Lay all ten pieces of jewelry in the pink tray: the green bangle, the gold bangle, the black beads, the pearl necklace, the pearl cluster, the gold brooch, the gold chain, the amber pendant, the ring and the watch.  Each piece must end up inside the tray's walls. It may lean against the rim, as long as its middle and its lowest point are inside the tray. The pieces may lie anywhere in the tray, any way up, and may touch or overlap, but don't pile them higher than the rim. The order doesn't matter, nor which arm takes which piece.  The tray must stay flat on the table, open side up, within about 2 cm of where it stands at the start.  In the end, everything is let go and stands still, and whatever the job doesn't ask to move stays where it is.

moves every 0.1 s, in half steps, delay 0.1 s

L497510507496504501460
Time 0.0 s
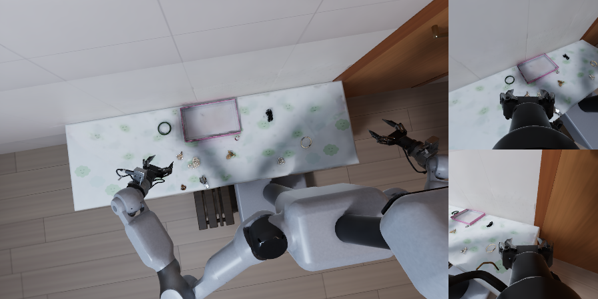C585 R678765304456562565584503554088e692709167 L433764263520582553595497469088e469695149

L497518515494508503460
L496522519493508503460
L493524518493508503466
L492518512494506503478e476474523
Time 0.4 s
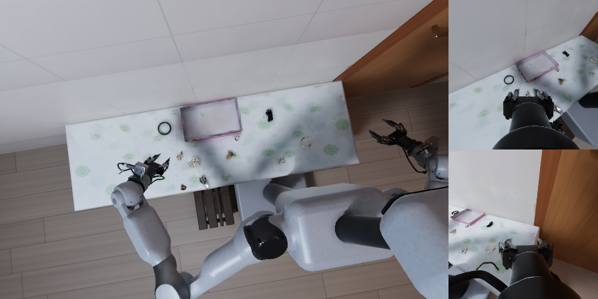C585 R678765304456562565584503554088e692709167 L433767266521585549593497464041e465693153

L492518510494504503489e476472523
L494524509491506504500
L495526515491508504500
L493524518493510503500
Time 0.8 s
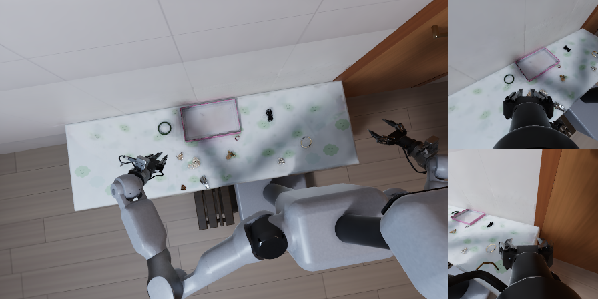C585 R678765304456562565584503554088e692709167 L432771269521587544592498460025e460688158

L493524516493508503500
L491524516493508503500
L493524516493508503500
L491524516493508503500
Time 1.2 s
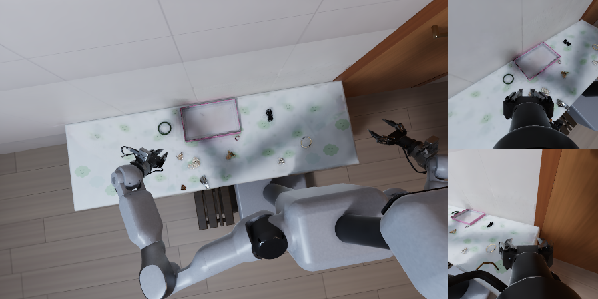C585 R678765304456562565584503554088e692709167 L431776272522590537589498454025e455684166

L493524518493508505500
L491522518493508505500
L493522518493508503500
L491524514493508505500
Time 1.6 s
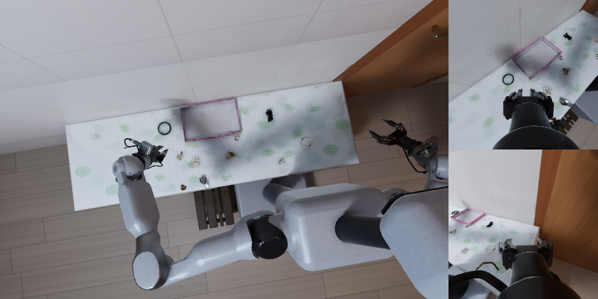C585 R678765304456562565584503554088e692709167 L430780276521592532586498449025e451679175

L491524514493508505500
L492524514491508506500
L490526512491508506500
L492526512491508506500
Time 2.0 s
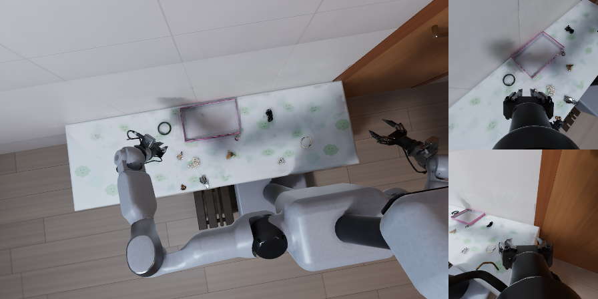C585 R678765304456562565584503554088e692709167 L429784280520594526583498444025e447672187

L489528508491508506500
L490526512493508505500
L488526511493508507500
L490526510491508508500
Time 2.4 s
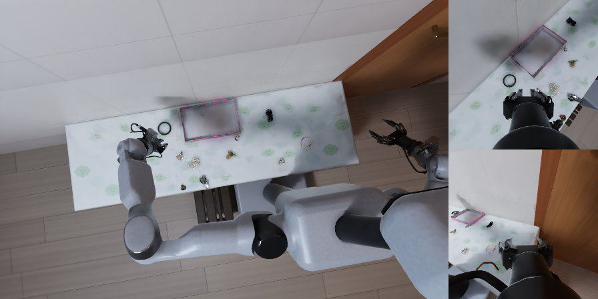C585 R678765304456562565584503554088e692709167 L428789284518596521579499439025e446666199

L492526512491508506500
L491526514493508505500
L488526512493508507500
L490524512493508507500
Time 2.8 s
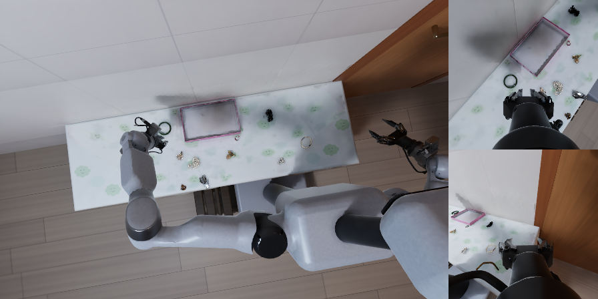C585 R678765304456562565584503554088e692709167 L427793287514598515576499434025e446664211

L493522516495508505500
L491524516495508505500
L489524516493508507500
L491522516493508507500
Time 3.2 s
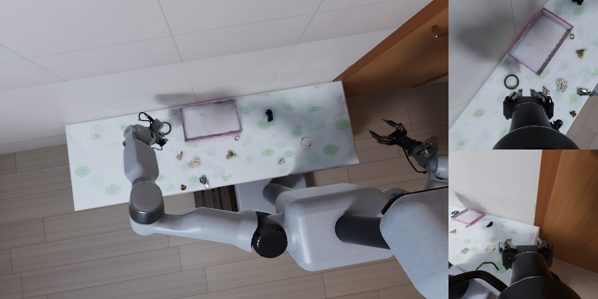C585 R678765304456562565584503554088e692709167 L426798290511599510571499430025e448664221

L493520518495508507500
L492518514497506505500
L494514511497506505500
L492514510497506505500
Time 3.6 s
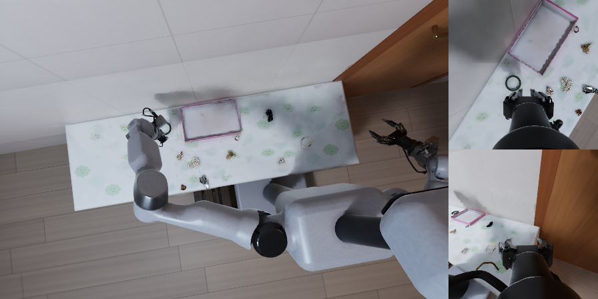C585 R678765304456562565584503554088e692709167 L425802293508600506568499426025e449666229

L494514511497506505500
L494512509
L496510509498504502500
L496510509499504504500
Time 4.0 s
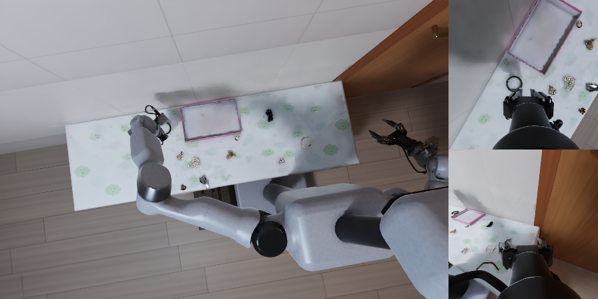C585 R678765304456562565584503554088e692709167 L424804295505600504565499424025e451667233

L496508509
L495508507498502502500
L495508505498502502500
L497508507498504502500
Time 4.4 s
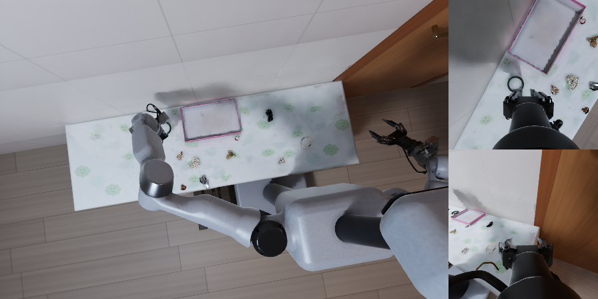C585 R678765304456562565584503554088e692709167 L423806297503600502564500423025e452668236

L497508507
L497508507498504502500
L497508507
L497508507498504502500
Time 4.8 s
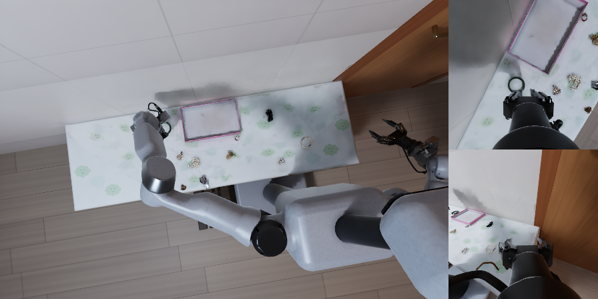C585 R678765304456562565584503554088e692709167 L423807298502600501562500421025e453669239

L495508505496502503500
L497508507496502503500
L497506505
hold
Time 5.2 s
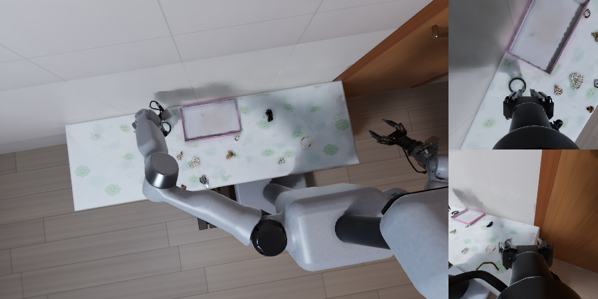C585 R678765304456562565584503554088e692709167 L423809299500600500560500420025e454671241

hold
hold
hold
L498512502500506502500
L497522507500510502500
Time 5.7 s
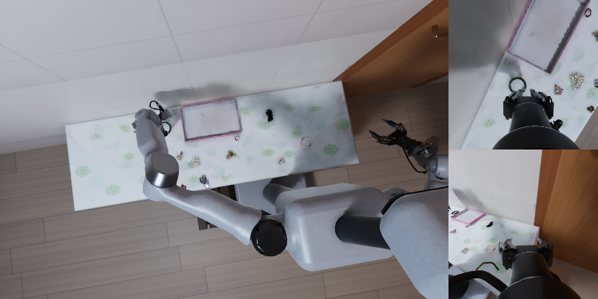C585 R678765304456562565584503554088e692709167 L422809299500600500560500420025e454671242

L497518505500506500500
L494520501
L496526501
L500530500
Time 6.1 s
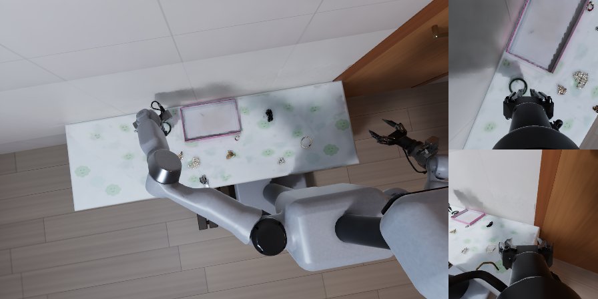C585 R678765304456562565584503554088e692709167 L422814300500600500557500418025e455675244

L498522502
L496520501
L498522500
L498520500e512508518
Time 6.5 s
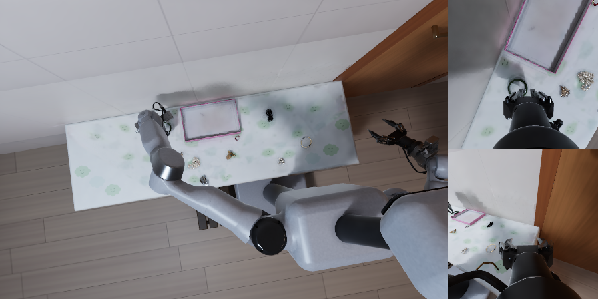C585 R678765304456562565584503554088e692709167 L422818300500600500557500418025e457678246

L498514502e510502518
L493504497501502504495
L494500499500500502495
L499500496500500500492
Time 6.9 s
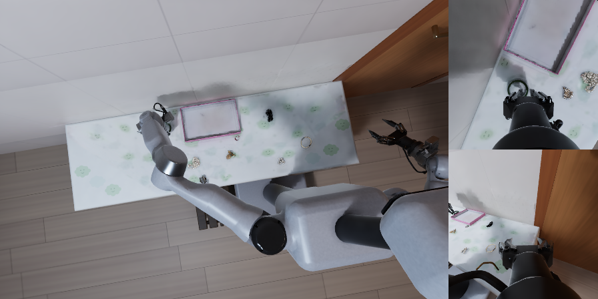C585 R678765304456562565584503554088e692709167 L422821300500600500557500418022e458680248

L498500500500500500492
L500500498500500500492
L500500498500500500493
L500500500500500500494
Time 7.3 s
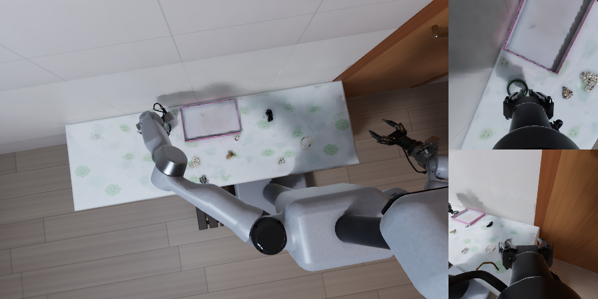C585 R678765304456562565584503554088e692709167 L422821300500600500557500418013e458679248

L498500500500500500495
L500500500500500500495
L500500500500500500495
L500500500500500500495
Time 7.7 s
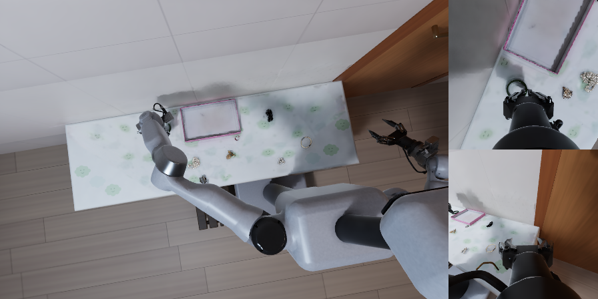C585 R678765304456562565584503554088e692709167 L422821300500600500557500418008e458679248

L500490500500500500506
L500482500
L500474500
L502470500
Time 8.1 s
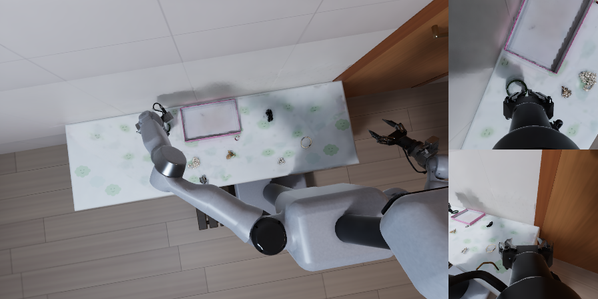C585 R678765304456562565584503554088e692709167 L422819300500600500557500418008e457678248

L502468502
L502478502
L502480500
L502476498e500476498
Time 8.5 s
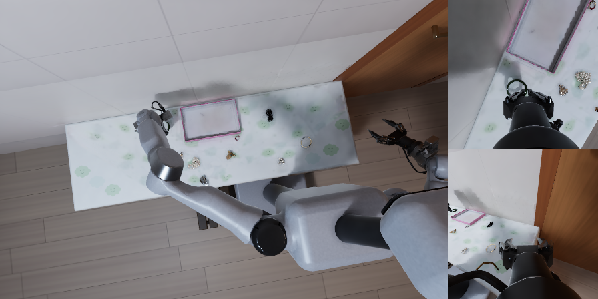C585 R678765304456562565584503554088e692709167 L422813300500600500557500418008e456673246

L500468500e499472496
L500468502
L502480502
L502494500
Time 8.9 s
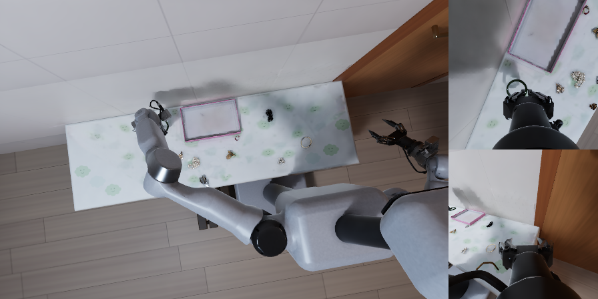C585 R678765304456562565584503554088e692709167 L422808300500600500557501418008e456669245

hold
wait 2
L512498498
L524494497
L531492502
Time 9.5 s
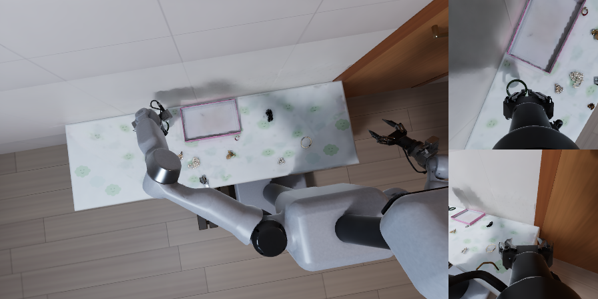C585 R678765304456562565584503554088e692709167 L423808300500600500557500418008e456668244

L531492504
L525494503
L525496501
L527496501
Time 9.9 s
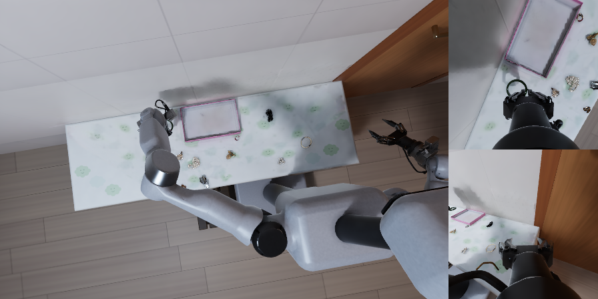C585 R678765304456562565584503554088e692709167 L429806300500600500557500418008e455665243

L533496500
L533496502
L531496500
L531496500
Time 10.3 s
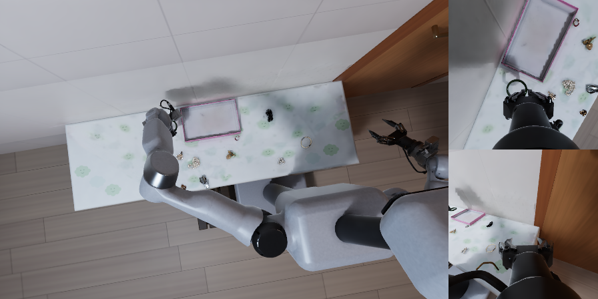C585 R678765304456562565584503554088e692709167 L435806299500600500557500418008e455663242

L531496500
L525496501
L525498503
L527500503
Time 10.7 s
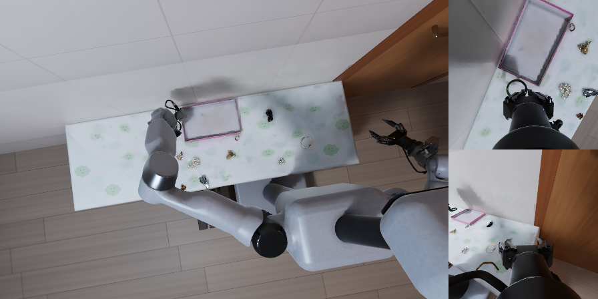C585 R678765304456562565584503554088e692709167 L440805299500600500557500418008e455661241

L533500502
L533498504
L534496506
L534496506
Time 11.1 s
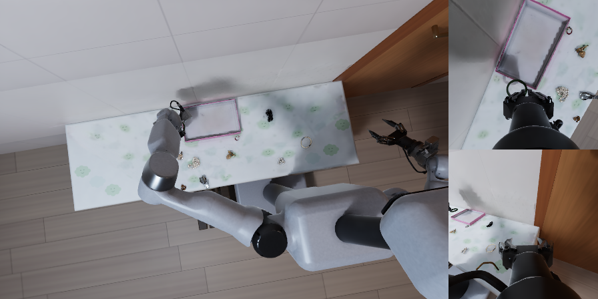C585 R678765304456562565584503554088e692709167 L445805298500600500557500418008e455660241

L534498506
L529498504
L529500504
L532504506
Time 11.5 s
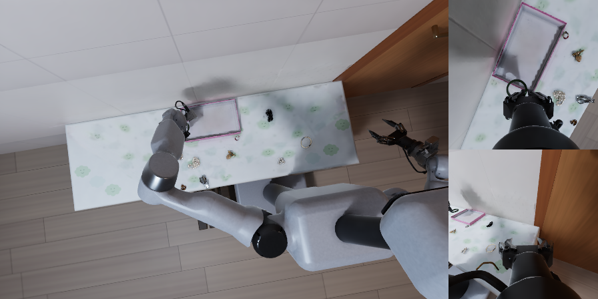C585 R678765304456562565584503554088e692709167 L451805298500600500557500418008e455660241

L534506506
L533508504
L533508500
L535508499
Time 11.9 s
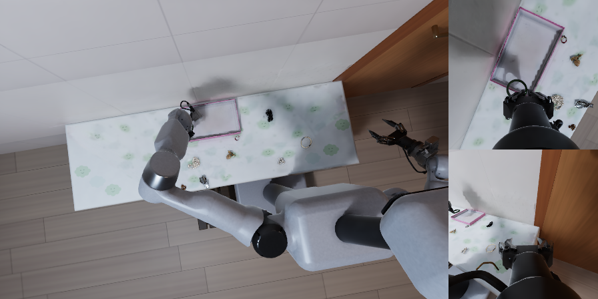C585 R678765304456562565584503554088e692709167 L456806299499600500557500418008e455660242

L533508502
L527508501
L515514501
L508520500
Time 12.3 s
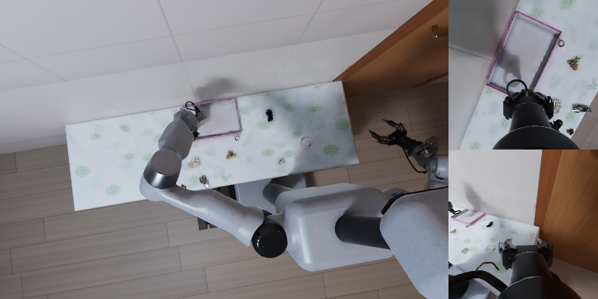C585 R678765304456562565584503554088e692709167 L461808299500600500557500418008e456661244

L505520503e510508522
L503518506e512504522
L498516502
L498516500
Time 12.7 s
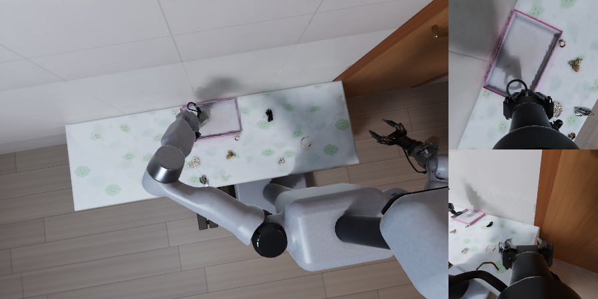C585 R678765304456562565584503554088e692709167 L463812299500600500557500418008e457662247

L500516502
L501514504
L501510506
L501510506
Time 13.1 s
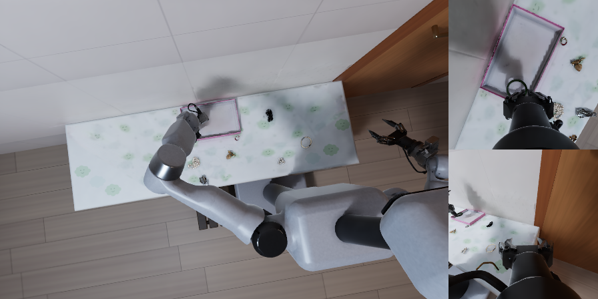C585 R678765304456562565584503554088e692709167 L463815298500600500557500418008e458664248

L503510506
L503510504
L501510506
L501510506e509504515
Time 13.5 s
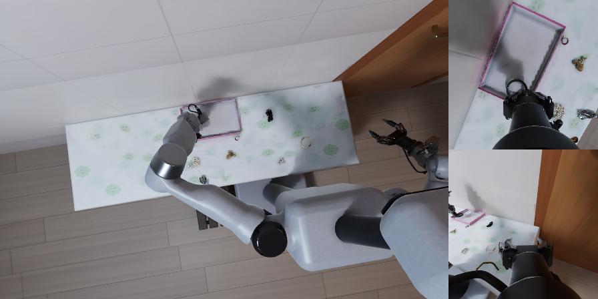C585 R678765304456562565584503554088e692709167 L463817298500600500557500418008e458665249

L501510506e509502517
L498510502
L496508503
L500510502500500500514
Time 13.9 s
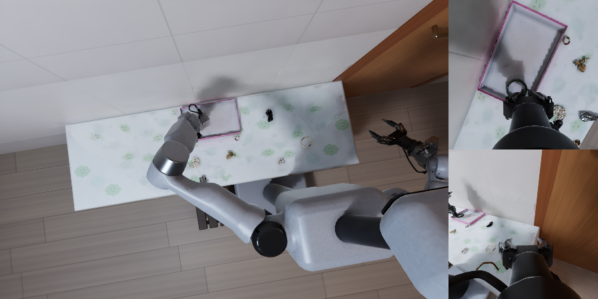C585 R678765304456562565584503554088e692709167 L463818299500600500557500418008e460666251

L501508504500500500512
L501504504500500500509
L501502504
L501502504
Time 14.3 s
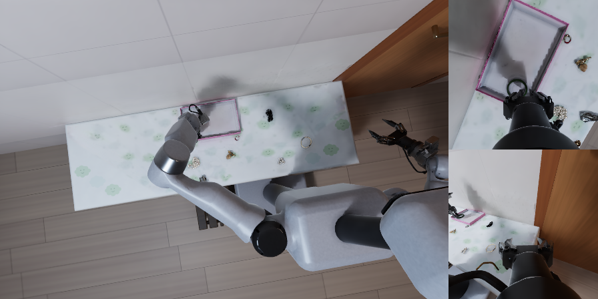C585 R678765304456562565584503554088e692709167 L463820298500600499557500418019e460666252

L501500504
L503500504
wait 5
L500488502
L500476502
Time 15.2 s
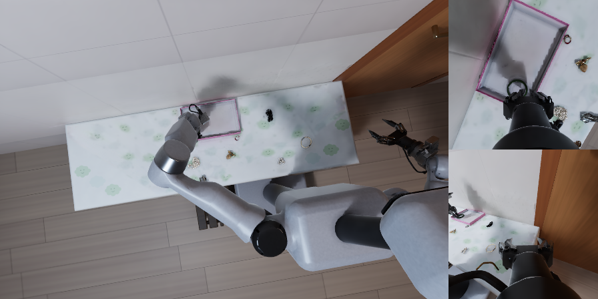C585 R678765304456562565584503554088e692709167 L463819299500600500557500418020e460666252

L498468500
L497470496
L499476496500502500500
L502478489500508500533
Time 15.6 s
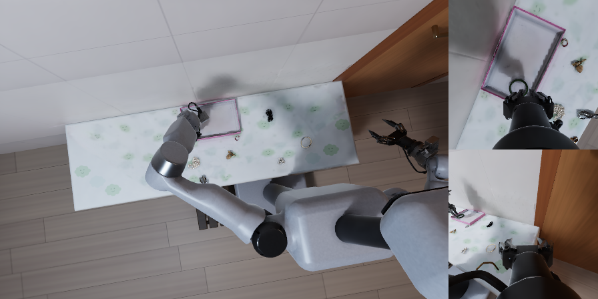C585 R678765304456562565584503554088e692709167 L463814300500600500557500418020e459662250

L502476481498514500533
L504474479498516500523
L502474481500516500507
L502478481500514500500
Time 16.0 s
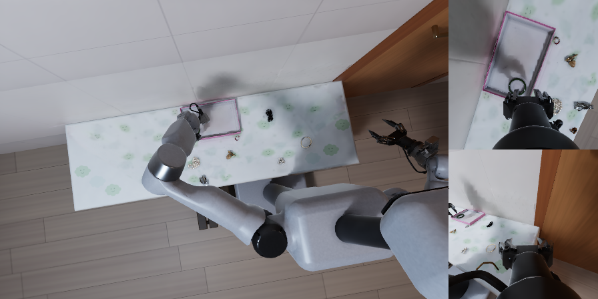C585 R678765304456562565584503554088e692709167 L463809297499600500548500412052e458658247

L503486475500512500500
L506494470500514500500
L506496466500514500500
L508496466500514498500
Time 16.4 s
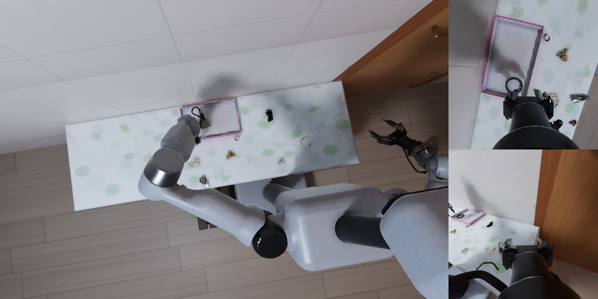C585 R678765304456562565584503554088e692709167 L464807292499600500539501408052e457655244

L506496468500514498500
L504498479498508500500
L504498479500508500500
L503500475500514500500
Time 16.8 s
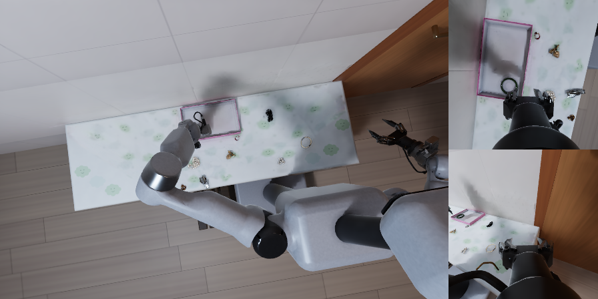C585 R678765304456562565584503554088e692709167 L465807288500600500532500405052e456653242

L506502466500514500500
L506500468500514500500
L508500466500514500500
L504500479500508500500
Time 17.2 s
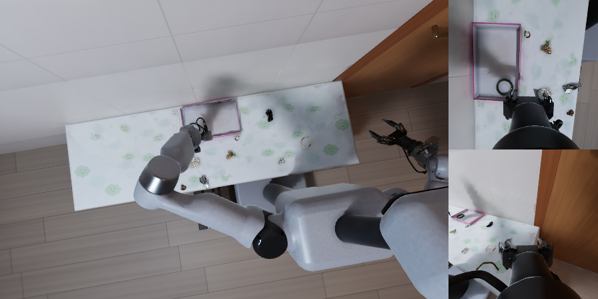C585 R678765304456562565584503554088e692709167 L465807282499600500521500402052e456652239

L506500476500508498500
L503500475500514500500
L506502466498514500500
L508500468500514500500
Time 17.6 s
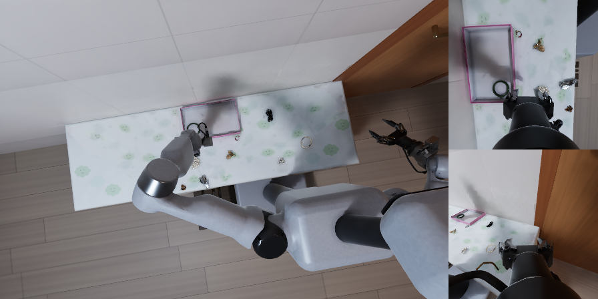C585 R678765304456562565584503554088e692709167 L466807277499600500513500401052e455651237

L506500468500514500500e492496479
L506500476500508498500
L508500478500508498500
L505500473500512500500
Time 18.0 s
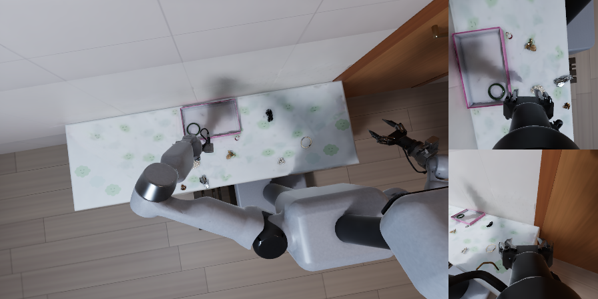C585 R678765304456562565584503554088e692709167 L467807272500600500505500400052e454650235

L508502468500514500500
L508502466500514500500
L508500468500514500500
L506500478498508498500
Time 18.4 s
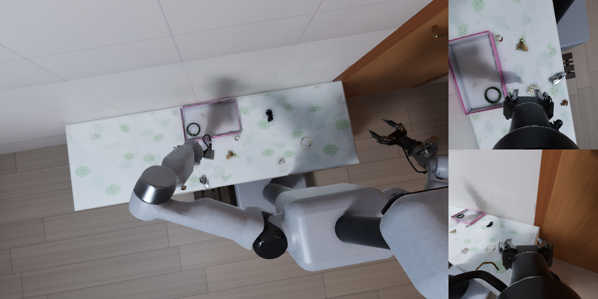C585 R678765304456562565584503554088e692709167 L468808267499600501495500400052e454649233

L506500478500510498500
L503500473500514500500
L508500466500514500500
L508500468500514500500
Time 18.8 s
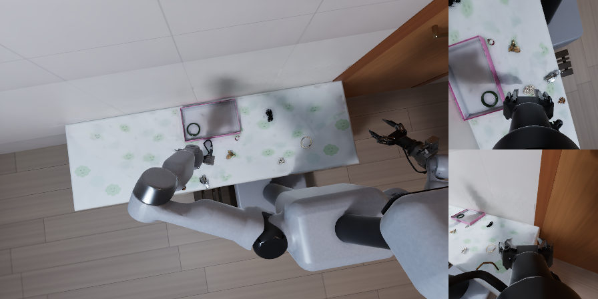C585 R678765304456562565584503554088e692709167 L468808262499600500486500401052e454648232

L508500468500514498500
L506500478500508498500
L506500478500508500500
L507500474500512500500
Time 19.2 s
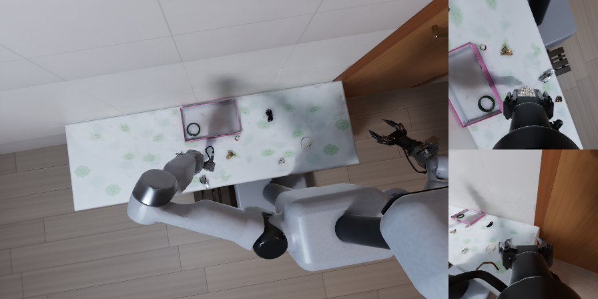C585 R678765304456562565584503554088e692709167 L469808257500600500478500402052e454646231

L508502466498514500500e496498489
L506500468500514500500e498498488
L508500468500514500500
L506500478500508500500
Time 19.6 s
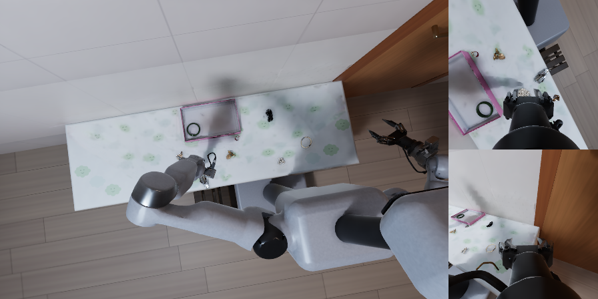C585 R678765304456562565584503554088e692709167 L470808252499600500468500405052e454646230

L506500478500508500500
L504500477500512500500
L506500470498512500500
L505500475500512500500
